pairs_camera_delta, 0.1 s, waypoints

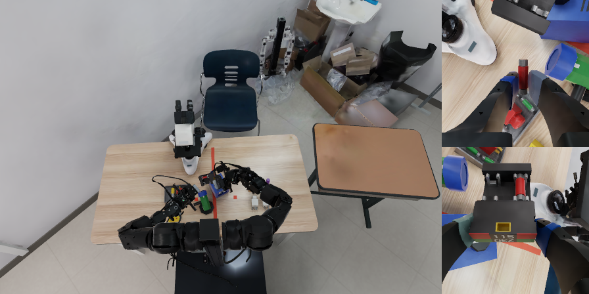R -37 157 1306, -75 12 65, -31 -93 -19, 54. L -143 215 1309, 36 -32 88, 64 77 2, 9. Camera 1380, -2 -50 -86

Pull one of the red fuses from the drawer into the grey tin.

R: position x=+0 y=+0 z=+0 rotation rx=+0.0 ry=+0.3 rz=-0.1 grip=-41 | L: position x=-34 y=+11 z=+16 rotation rx=-6.8 ry=-3.1 rz=-11.9 grip=-9
